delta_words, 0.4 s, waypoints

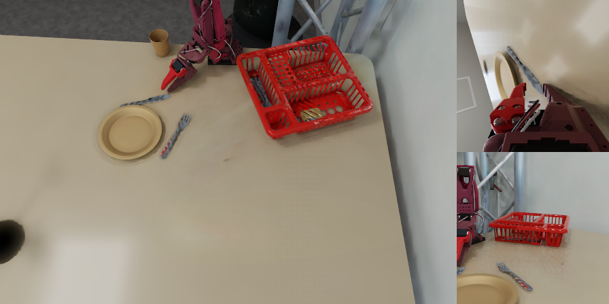R -170 718 570, -66 55 -51, 43 83 35, 22. Camera 740, 0 89 45, 100 0 0

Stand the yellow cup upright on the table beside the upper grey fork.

R right 6 up 6 away 4 tipaway 5 cw 1 tipright 6 open 1
